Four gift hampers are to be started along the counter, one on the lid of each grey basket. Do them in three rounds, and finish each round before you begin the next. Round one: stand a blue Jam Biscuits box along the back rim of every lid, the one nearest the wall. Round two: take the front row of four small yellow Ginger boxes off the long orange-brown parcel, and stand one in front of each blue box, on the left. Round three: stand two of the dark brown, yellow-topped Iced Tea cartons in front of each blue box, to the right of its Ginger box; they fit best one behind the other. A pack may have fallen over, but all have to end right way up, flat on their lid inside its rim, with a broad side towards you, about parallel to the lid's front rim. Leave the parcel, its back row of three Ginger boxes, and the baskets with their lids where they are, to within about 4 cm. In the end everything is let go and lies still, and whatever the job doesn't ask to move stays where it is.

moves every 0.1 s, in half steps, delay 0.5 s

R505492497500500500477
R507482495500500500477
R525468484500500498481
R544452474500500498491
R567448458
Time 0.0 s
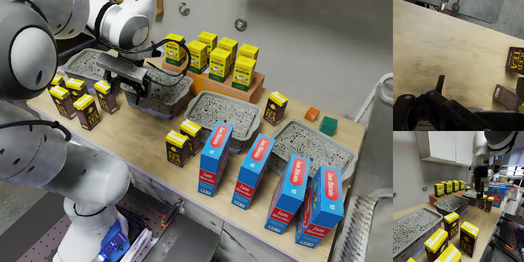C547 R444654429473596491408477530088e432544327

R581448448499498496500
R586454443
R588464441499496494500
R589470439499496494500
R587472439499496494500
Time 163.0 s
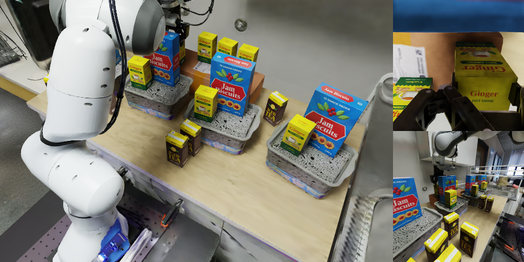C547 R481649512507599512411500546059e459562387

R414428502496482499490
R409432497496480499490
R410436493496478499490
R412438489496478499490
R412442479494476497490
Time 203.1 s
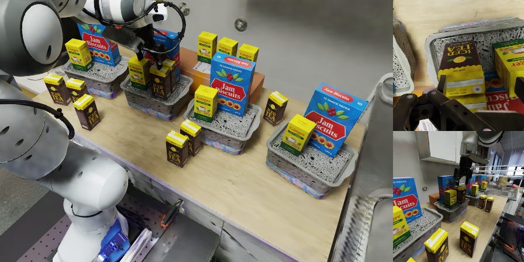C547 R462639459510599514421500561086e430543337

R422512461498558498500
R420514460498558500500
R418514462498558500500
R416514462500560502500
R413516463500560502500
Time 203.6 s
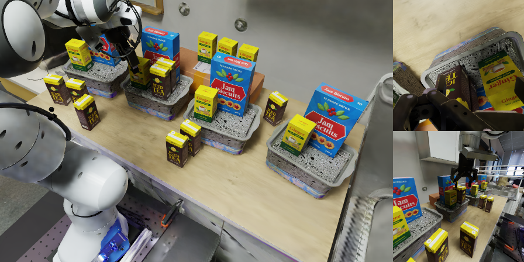C547 R446640455515598509446500584086e425544333

R413516465499560504500
R413518465497560504500
R411520467497560504500
R408522470497560504500
R409526475497556506500
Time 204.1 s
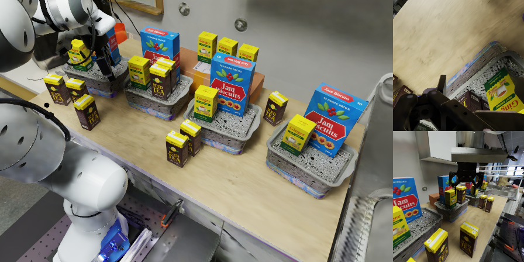C547 R431645450519598504479500598086e421544333

R416526480497550507500
R430522485495540507500
R447522490495532507500
R456522494495524507500
R464520495495518507500
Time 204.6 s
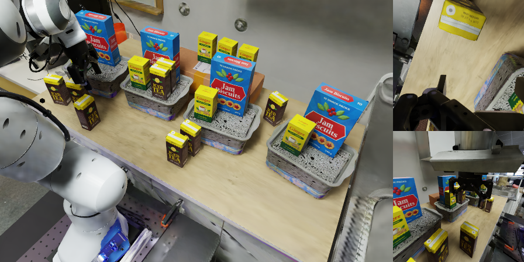C547 R415650445521598499516498599086e418545334

R470516498497514507500
R471514503497512507500
R475512503499510506500
R477508504499508506500
R481510505499506506500
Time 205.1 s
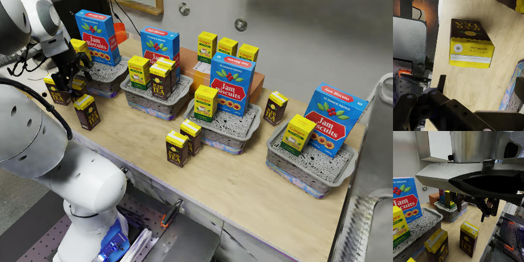C547 R406656442521598495537497593086e418545338

R485510503
R487508504
R489504502
R491500502
R493498503
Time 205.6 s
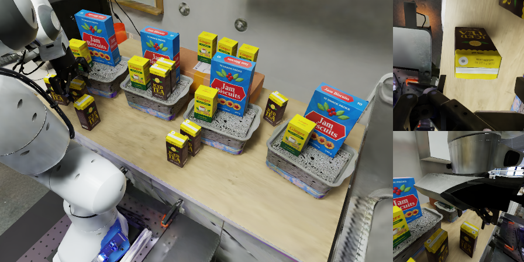C547 R403660441519598493542498591086e419544341

R493496503
R493496503
R493496503
R493496503
R493496503
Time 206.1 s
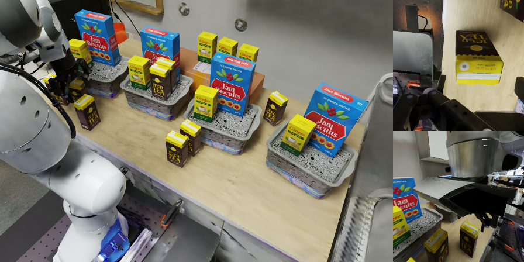C547 R402662442518598492543499590086e420544342

R496498501
R496498499
hold
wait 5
R500518498
R500534498
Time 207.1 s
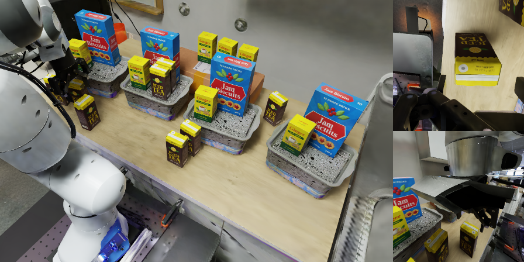C547 R402661442517598492544499590086e420544343

R500552498
R504566501
R507564503
R507558503
R507540505
R507526505
